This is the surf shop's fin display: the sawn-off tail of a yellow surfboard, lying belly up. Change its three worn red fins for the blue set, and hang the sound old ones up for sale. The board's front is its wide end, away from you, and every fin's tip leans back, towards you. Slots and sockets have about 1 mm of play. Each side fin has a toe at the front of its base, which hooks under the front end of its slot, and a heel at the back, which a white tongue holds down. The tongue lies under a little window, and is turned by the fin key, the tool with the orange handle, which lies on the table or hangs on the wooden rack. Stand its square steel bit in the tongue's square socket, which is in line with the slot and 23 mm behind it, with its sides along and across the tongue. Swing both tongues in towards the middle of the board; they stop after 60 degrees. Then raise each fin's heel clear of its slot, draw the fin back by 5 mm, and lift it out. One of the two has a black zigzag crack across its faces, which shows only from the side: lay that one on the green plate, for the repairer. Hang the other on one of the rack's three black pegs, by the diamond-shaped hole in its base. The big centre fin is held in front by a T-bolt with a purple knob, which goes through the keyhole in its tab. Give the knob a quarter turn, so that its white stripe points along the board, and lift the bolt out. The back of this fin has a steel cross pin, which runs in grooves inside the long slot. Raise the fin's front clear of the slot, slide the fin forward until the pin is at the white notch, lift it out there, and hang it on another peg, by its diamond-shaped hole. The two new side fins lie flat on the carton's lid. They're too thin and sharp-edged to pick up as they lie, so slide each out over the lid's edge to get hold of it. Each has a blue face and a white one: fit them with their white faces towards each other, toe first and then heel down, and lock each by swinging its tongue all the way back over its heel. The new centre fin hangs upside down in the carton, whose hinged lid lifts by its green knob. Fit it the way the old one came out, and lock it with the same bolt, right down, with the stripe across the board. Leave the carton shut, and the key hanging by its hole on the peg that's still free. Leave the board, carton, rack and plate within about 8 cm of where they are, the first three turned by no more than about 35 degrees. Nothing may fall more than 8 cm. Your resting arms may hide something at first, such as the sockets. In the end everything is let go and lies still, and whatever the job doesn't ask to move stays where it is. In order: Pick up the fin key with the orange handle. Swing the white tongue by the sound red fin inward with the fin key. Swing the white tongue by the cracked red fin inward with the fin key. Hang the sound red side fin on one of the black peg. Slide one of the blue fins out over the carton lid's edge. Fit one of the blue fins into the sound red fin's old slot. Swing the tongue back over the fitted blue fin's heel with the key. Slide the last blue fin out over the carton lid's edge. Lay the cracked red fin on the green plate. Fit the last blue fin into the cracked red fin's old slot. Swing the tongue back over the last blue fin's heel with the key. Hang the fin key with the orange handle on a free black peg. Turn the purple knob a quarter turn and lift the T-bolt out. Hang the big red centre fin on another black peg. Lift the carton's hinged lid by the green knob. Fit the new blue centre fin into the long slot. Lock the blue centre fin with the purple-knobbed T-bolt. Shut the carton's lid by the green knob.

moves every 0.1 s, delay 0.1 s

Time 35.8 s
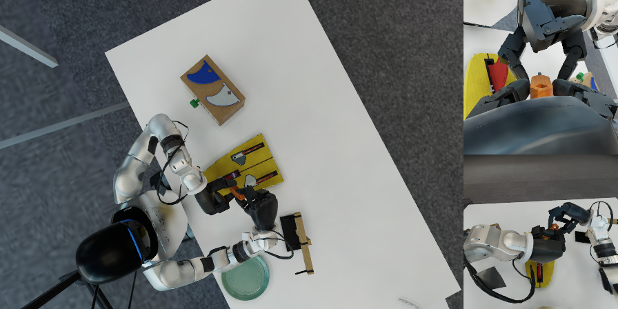C588 R507708229424549543497432573022e494723174 L503710231591528530502571429034e450699277

L500501500500500501506
L499501499500500501505
L499501499500500501505
L499501499500500501505
L499502499499501501505
L499502499499501501505
